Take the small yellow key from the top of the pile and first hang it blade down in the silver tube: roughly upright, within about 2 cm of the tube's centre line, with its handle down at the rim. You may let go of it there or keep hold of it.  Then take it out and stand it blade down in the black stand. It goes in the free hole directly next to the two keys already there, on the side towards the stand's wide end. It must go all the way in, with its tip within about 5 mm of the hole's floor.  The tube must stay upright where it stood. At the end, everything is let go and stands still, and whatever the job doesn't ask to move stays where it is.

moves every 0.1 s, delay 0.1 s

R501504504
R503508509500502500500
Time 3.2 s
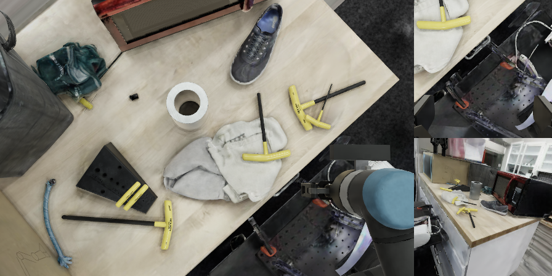C586 R559717240501600500600499499085

R506520521500505500500
R510532533500507500500
R514548549499511500500
R518561562499514500500
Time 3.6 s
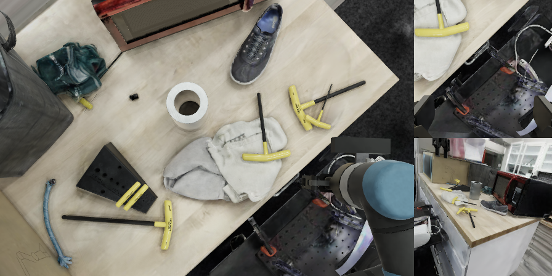C586 R561722246500600501600500495085

R521571572499516500500
R523578577499517500500
R523581576499517500500
R523583573499517500500
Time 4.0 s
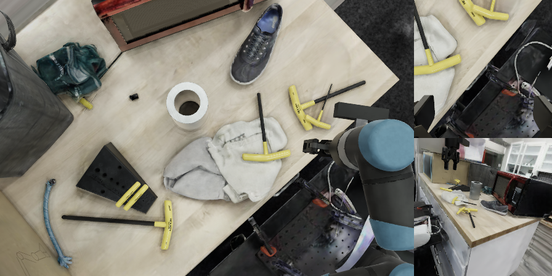C586 R565738264500600501598500482085

R521583567499515500500
R520584562499514500500
R517576553499512500500
R515569545499511500500
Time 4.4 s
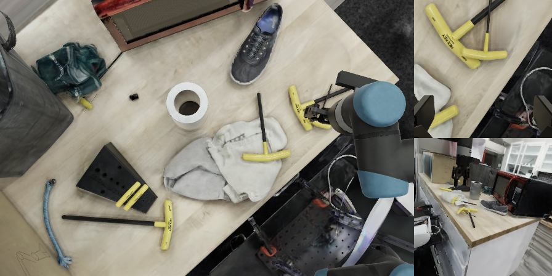C586 R570758281501600500595500470085

R511555534500509501500
R509542525500507501500
R506528515500504500500
R503518508
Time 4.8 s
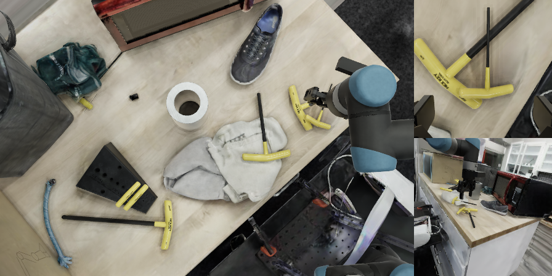C586 R572769289500600501593500463085

R502511503
R501507500
R501505499
R501504498
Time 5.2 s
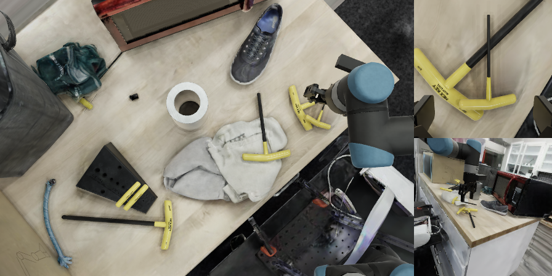C586 R573771291500600501593500463085

R501503498
R501502498
hold
hold
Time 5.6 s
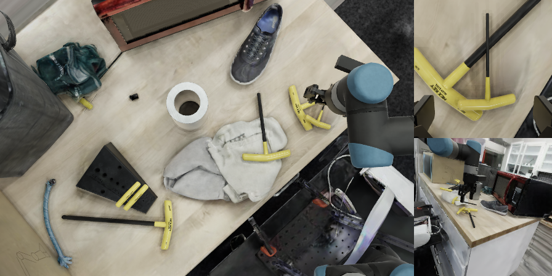C586 R573772290501600500593500462085

hold
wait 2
R500503499501500503460
R500508498501500505460
R502518495504499510460
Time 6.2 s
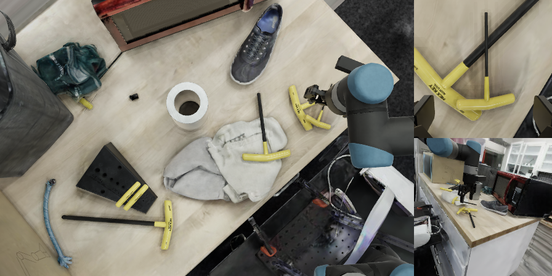C586 R573773290500600500593501462084

R503526492506499514490
R503532491507498516460
R502535491507498516462
R500531493506498512473
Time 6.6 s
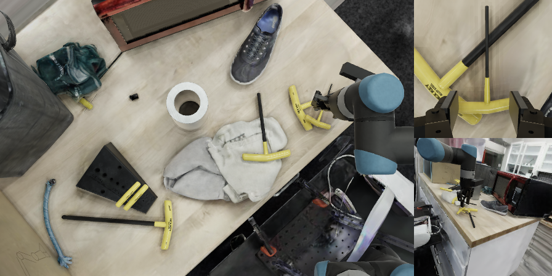C586 R574779288490599504592511463045

R499527496504499509473
R498520498502499505487
R498516500501500503500
R498510500
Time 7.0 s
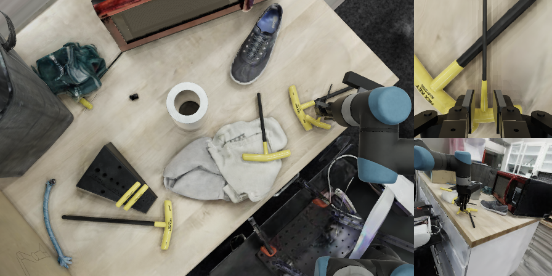C586 R574786287481598507591520465018

R499506500
R499503500
hold
hold
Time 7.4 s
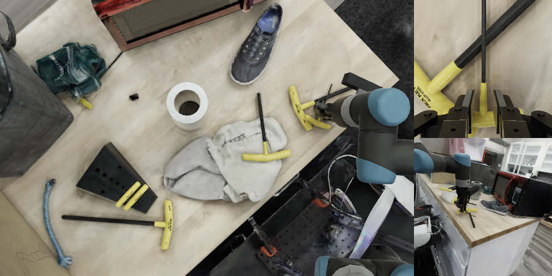C586 R574787287481598507591520464018

hold
R499502500
R498504500
R498506500
R498507499
R497507499
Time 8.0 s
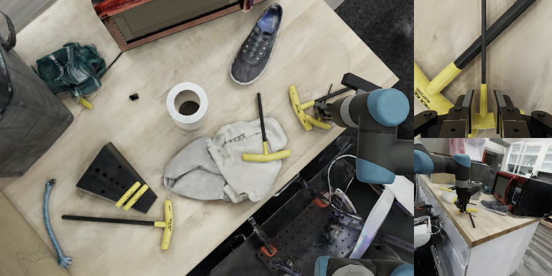C586 R573788287481598507591521464018

R497507499
R497505499
R498504499
R498502499500499500482
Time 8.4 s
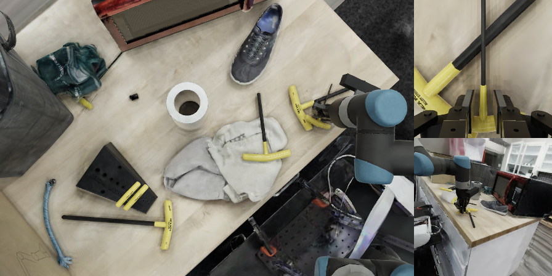C586 R573790287481598507591521464018

R499501499500499500482
R499500500500499500482
hold
R499500500500500500492
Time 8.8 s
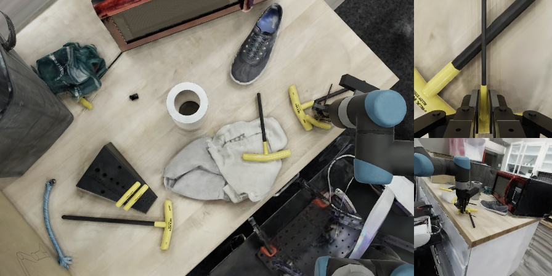C586 R573790287481598507591521465008

R499500500500500500492
R499498500500500500492
R500495500
R500484499500501500492
R500474499500502501492
R493457499499507503492
R486444499498512506492
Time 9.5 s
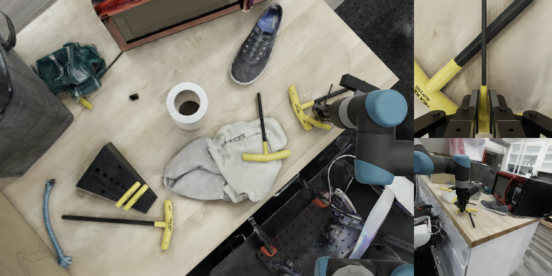C586 R572786286480598507591521464008

R471431499496522510492
R458421500495530514492
R443416500493537517492
R433414501492542519492
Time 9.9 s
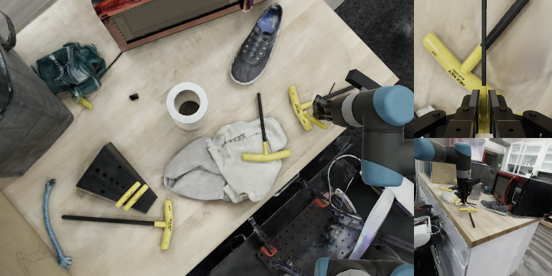C586 R565771286473596508580527447008

R426414501492545521492
R423414501491547522492
R420418501491548523492
R418421501491549523492
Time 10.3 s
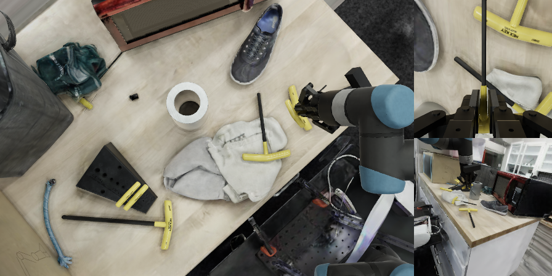C586 R547751286461591514549533419008

R418432501491549523492
R418441502491549523492
R419454502491549524492
R419465502491549524492
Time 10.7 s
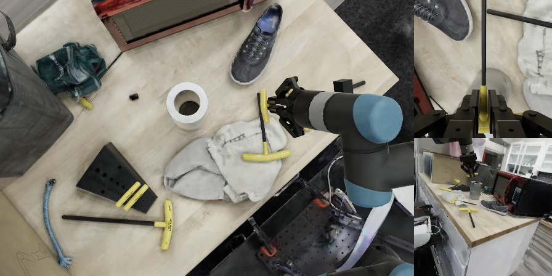C586 R528736286453584525506531405008

R419475502491549524492
R418480502491550524492
R419484502491549524492
R421486502491548524492
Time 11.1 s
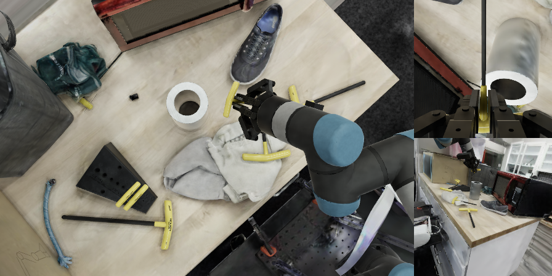C586 R508730287451578539462521410008

R429487502492543521492
R437489502493538519492
R451491502495530515492
R463492502497522511492
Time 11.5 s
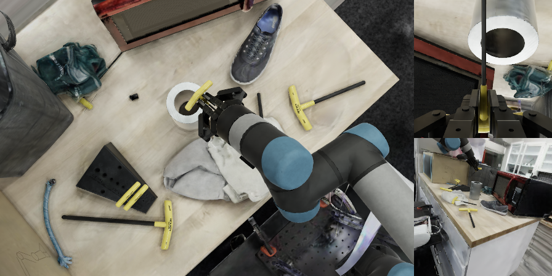C586 R492728287454573550431506428008

R477494501498514507492
R486495501499509505492
R493496501500505503492
R496497501500503502492
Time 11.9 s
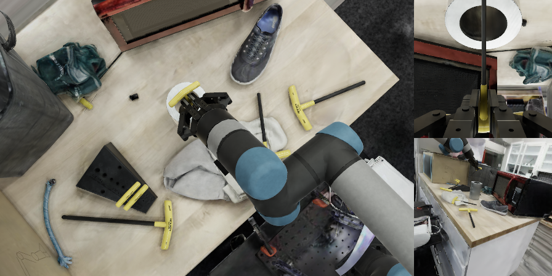C586 R486728287456571554423500436008

R498497501
R499497501
R500497501
R500498501
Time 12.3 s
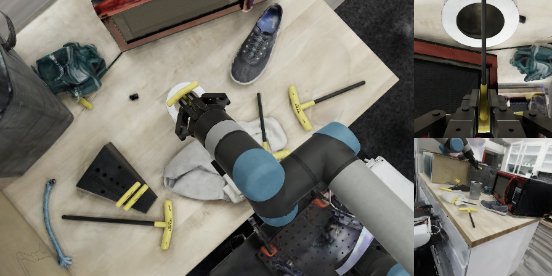C586 R486727287456571555422500438008

hold
hold
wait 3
R499501502504499502492
R498501505507499505492
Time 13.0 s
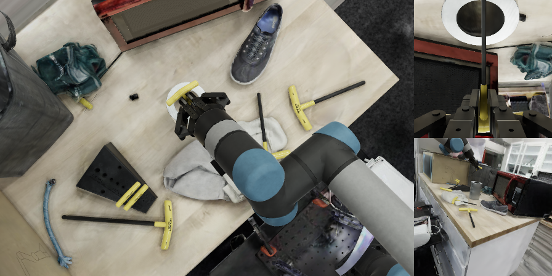C586 R486727287456571555422500438008

R495504510517500513492
R493506515525500519492
R492510518532500525492
R492513519536500529492
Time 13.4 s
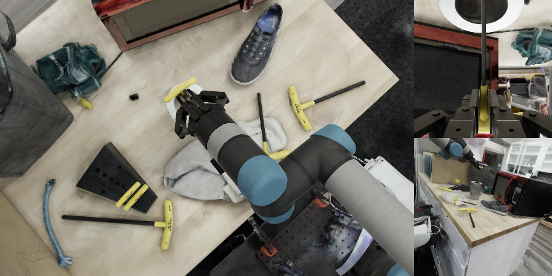C586 R484727291448556565422500437008

R496526512533500526492
R501538505530500524492
R507552496521500517492
R511562489513500511492
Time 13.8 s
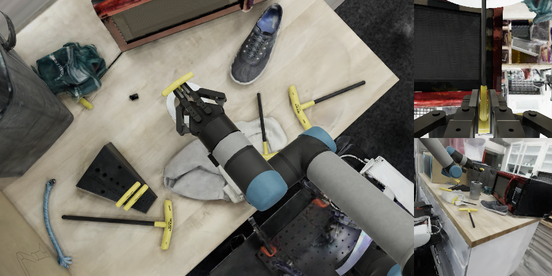C586 R482733294439524576422500437008

R512562487506500505492
R512559487
R509546490
R507534493
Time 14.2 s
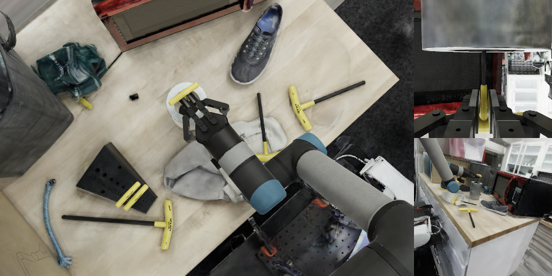C586 R485747291438517577422500437008

R504522496499500499514
R503514498499500499507
R502509499499500499507
R501506499499500500507
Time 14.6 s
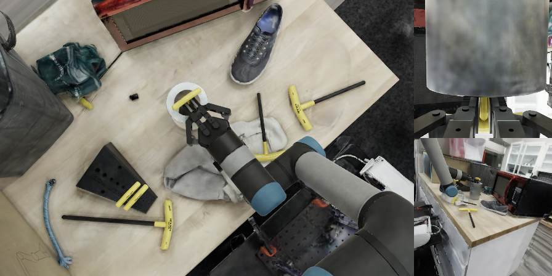C586 R485752290438517577422500437018

R502505498493500495500
R503505498487500490500
R505504495477500482500
R506502493470500476500
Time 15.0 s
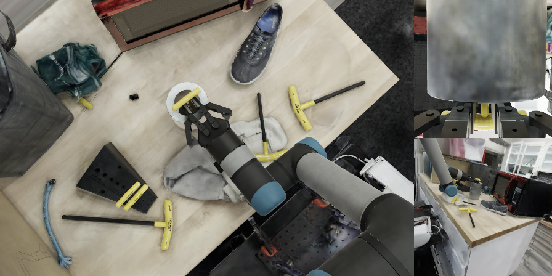C586 R486753290439525575422500437015

R507500492464500471500
R508499491461500469500
R506498492463500470500
R505498493465500472500
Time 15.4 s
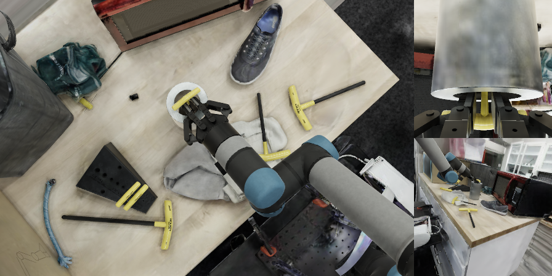C586 R486754289449559563422500437015

R503499495471500477500
R501500497477500482500
R501500498485500488500
R500499499491500493500
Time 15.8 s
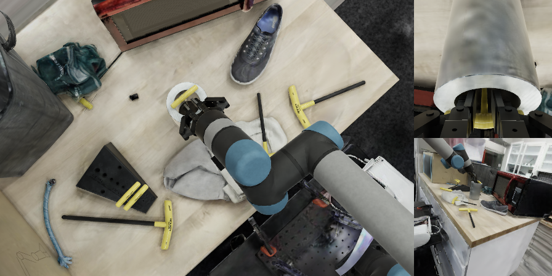C586 R487755288463580546422500437015

R500498499496500497500
R499498499
R499498499
R499498499
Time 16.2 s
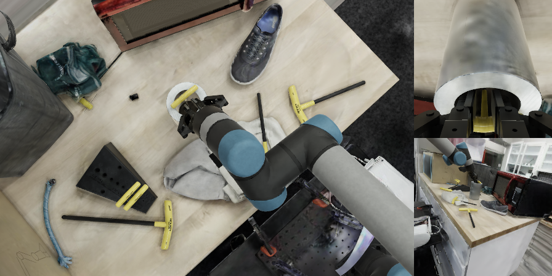C586 R487755288465583543422500437015

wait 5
R502497499
R503495498
R505488495499497499500
R506483493498495498500
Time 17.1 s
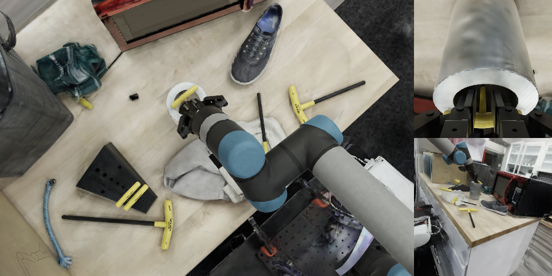C586 R487753288465583544422500437015

R505479494496486496511
R503476496494478494511
R499476501491466492511
R496476505489457490510
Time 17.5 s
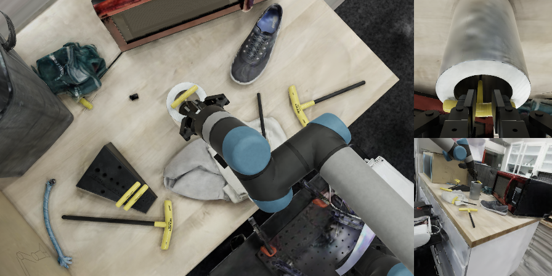C586 R488748286463586536431500428026

R494479508487451489500
R493481509486448488500
R493486509486447488500
R494491508485447488500
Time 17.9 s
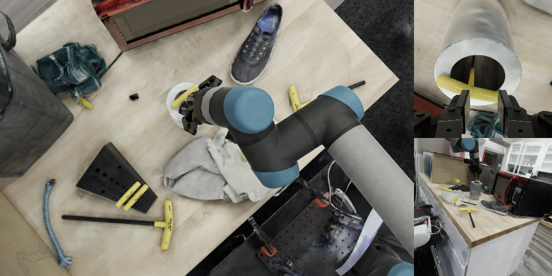C586 R486743288463592511466497406026

R495495508485446488500
R496498507485445488500
R496500507485445488500
R497501507485446488500
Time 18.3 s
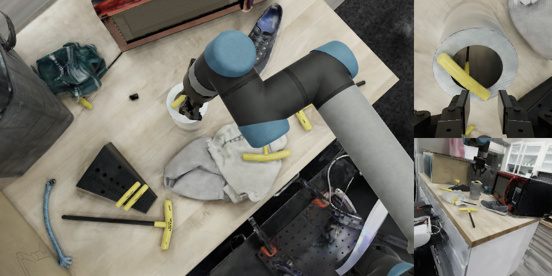C586 R484741290474595485509487401026

R497502507485449488500
R497503506486452489500
R498503505488461491500
R498503503491469493500
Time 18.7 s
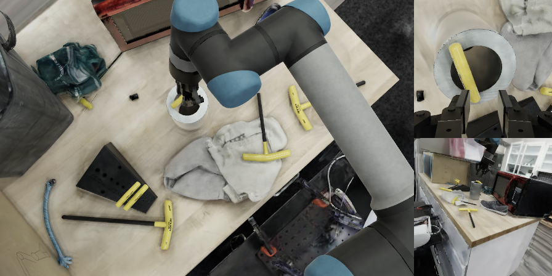C586 R483741291494594467547474415026

R499504502494480495500
R499504501496488497500
R500504501498494498500
R500504501498497499500
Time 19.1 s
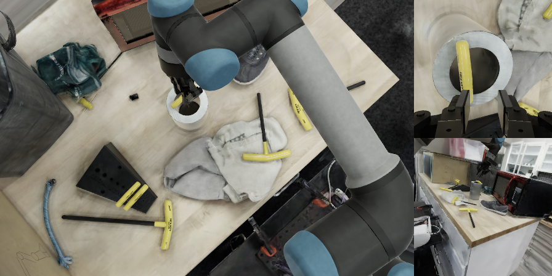C586 R483741292503593463558468425026

R500504501
R500504501
R500503500
R500503500
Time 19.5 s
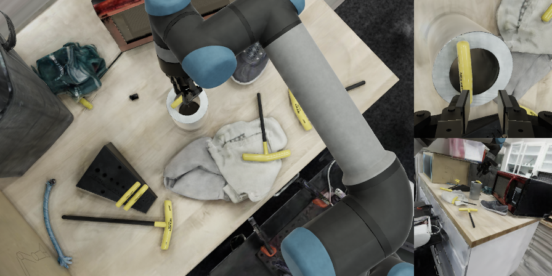C586 R483741292504592462559467426026

hold
hold
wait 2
R500504502501500501495
R500507504502500502495
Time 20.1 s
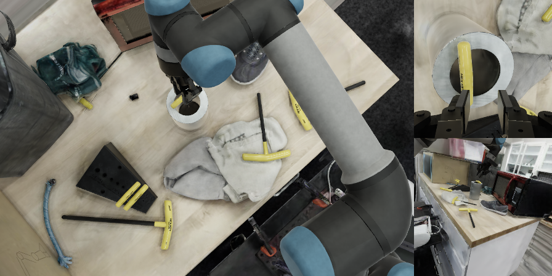C586 R483742292504592462559467427026

R500515507504499503495
R500521509505498504490
R501523506505498503500
R501524503504499503500
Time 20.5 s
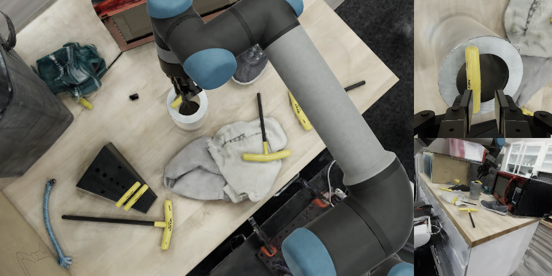C586 R483747293502593464561470426021

R501520500503499502500
R501515498502500501505
R501510498501500501505
R501505498501500500505
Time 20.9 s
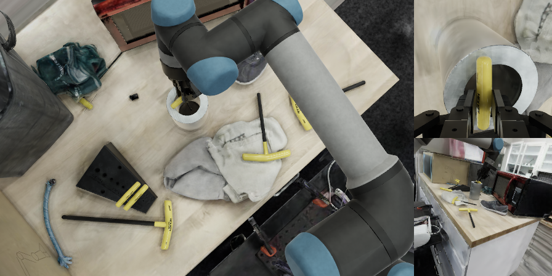C586 R483752294501594466562472426016

R501502499501500500505
hold
R501498499501500500479
R501497499500500500479
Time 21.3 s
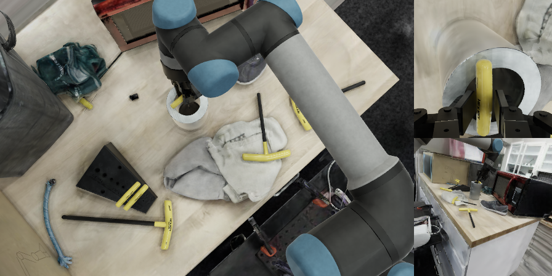C586 R483753293501594466562473426020

R501497499500500500479
R500497500
R500498500500500500487
R500498500500500500487
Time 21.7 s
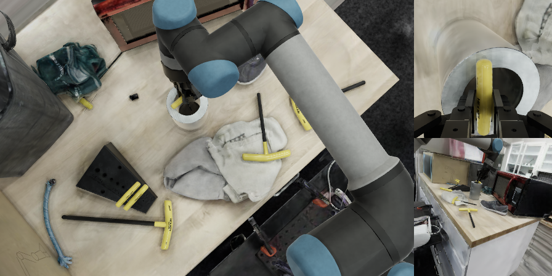C586 R483753293501594466562473426013

R500498500500500500487
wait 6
R501498499501500501490
R501496497502500502490
R503497493504500503490
R505499488505500504490
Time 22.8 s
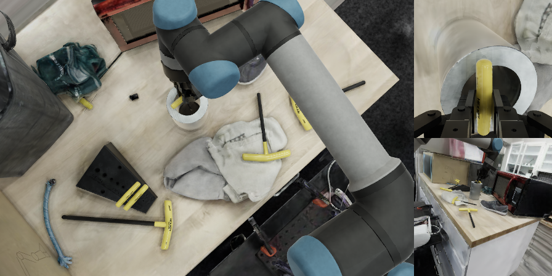C586 R483751293500594467562474426013

R505501490504500503490
R504502491503500503490
R502503494
R501503496
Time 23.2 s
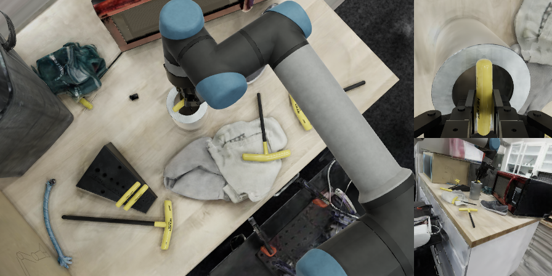C586 R484751291498596471562478425013

R501502498
R501502499
R500502499
hold
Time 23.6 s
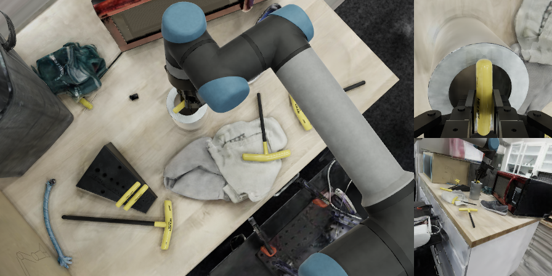C586 R485752290497596471563479425013

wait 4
R500497501
R500494501
R500480501
R500467501
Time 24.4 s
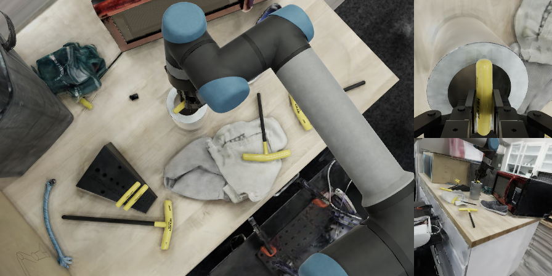C586 R485751290497596471563479425013

R499446501
R497430501
R490422493
R484420484500499500490
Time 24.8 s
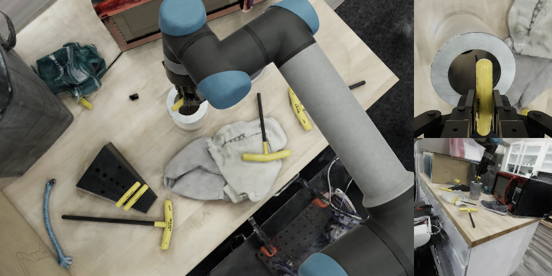C586 R484737290497596471563479425013

R471433467501498500490
R461447453501497501490
R449468437502496501490
R440485425502495502490
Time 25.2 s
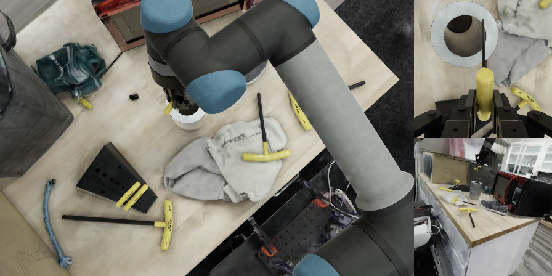C586 R479723284497596471564480426013

R433499416502494502490
R429507409503494502490
R429512409503494502490
R430516409503494502490
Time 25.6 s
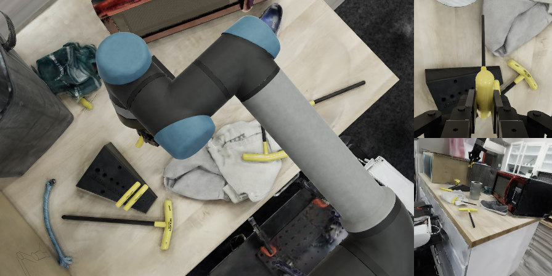C586 R461722262497596473568482429013

R437516418502495502490
R444517427502496502490
R457515444501497502490
R467513457
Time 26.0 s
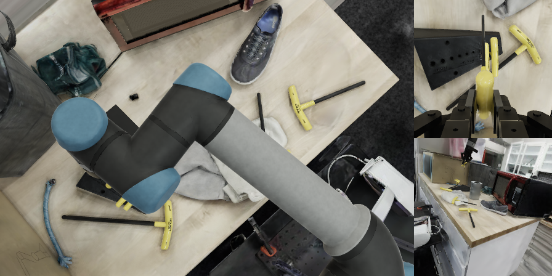C586 R447725243496597475571485431013

R479510473
R487507484
R493505491
R496504495
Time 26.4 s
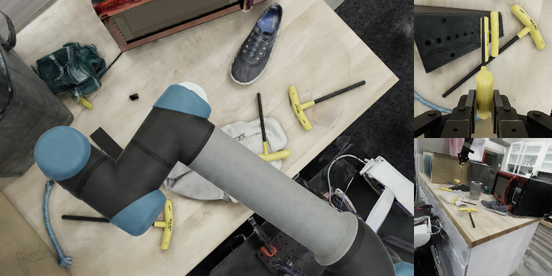C586 R442726237495597475572486432013

R498504497
R498504499
R499503499
R499503500
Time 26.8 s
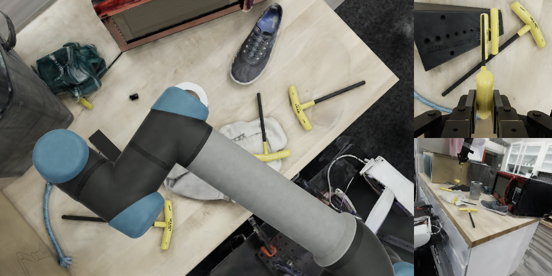C586 R441727236495597475572486432013

hold
hold
hold
hold
